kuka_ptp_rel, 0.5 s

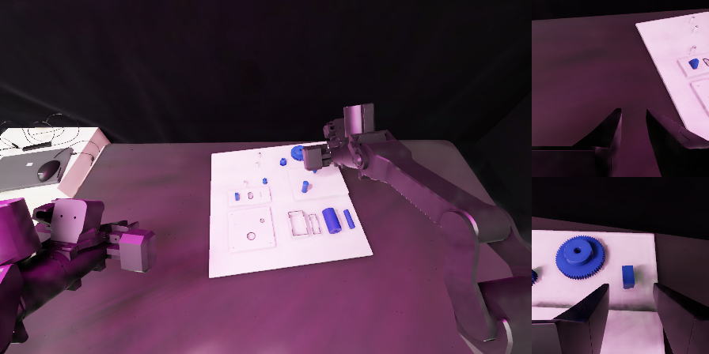R joints 7 136 112 -20 -2 -2, 625 -167 70, 71 12 -70, 17 -99 0, 34. L joints 10 73 51 -20 13 12, 370 273 161, 76 -11 -65, -14 -99 0, 20. Camera 185 7 548, 60 1 -80, -1 -100 -3

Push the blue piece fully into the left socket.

R: PTP_REL {A1 -0.01, A2 1.02, A3 0.70, A4 0.28, A5 -0.29, A6 -0.35}
R: GRIP(33.9)
L: PTP_REL {A1 0.15, A2 -0.03, A3 -0.04, A4 0.04, A5 0.29, A6 0.13}
L: GRIP(21.1)
